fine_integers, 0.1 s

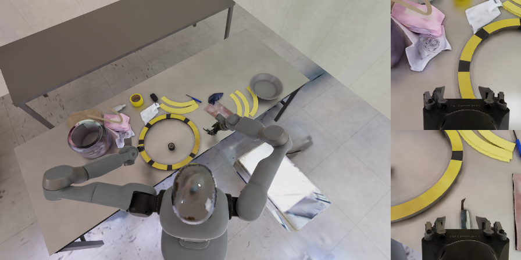R 589 -73 58, 23 44 -87, 88 -47 -1, 63. L 390 423 113, 48 14 -87, 26 -96 -1, 71. Camera -115 -12 1431, 45 3 -89, 6 -100 0
58907,-7323,5790,-23994,-14369,-6411,6284,38985,42257,11326,-29405,-3911,-7775,7140

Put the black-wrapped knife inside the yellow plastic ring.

59215,-8165,5693,-24021,-14387,-6379,6424,39001,42243,11345,-29395,-3908,-7790,7212
